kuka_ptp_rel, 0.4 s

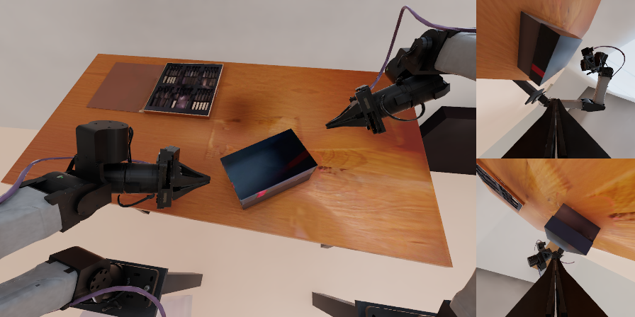R joints 4 131 105 -80 -58 31, 384 -139 135, -20 84 -51, -65 -50 -57, 0. L joints -11 63 21 -2 55 -84, 214 127 140, 25 -88 -40, 60 -18 78, 0. Camera 58 2 543, 46 13 -88, 14 -99 -7

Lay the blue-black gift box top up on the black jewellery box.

END
